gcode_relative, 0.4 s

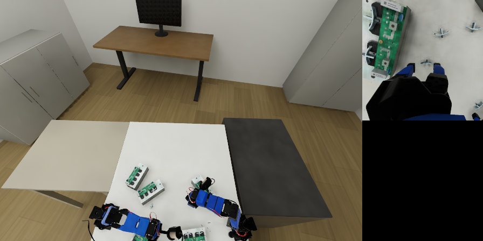R 91 -86 32, 0 1 -100, -71 -71 0, 35. L -38 62 48, 0 -1 -100, 99 -11 0, 35. Camera -80 -37 876, 64 3 -77, 7 -100 1

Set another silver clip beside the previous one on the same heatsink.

T1 G91 G1 X-0.5 Y0.8 Z-7.8 A0.0 B0.0 C0.0 S35.8
T2 G91 G1 X0.0 Y-8.1 Z-17.5 A0.7 B-0.1 C0.0 S35.8
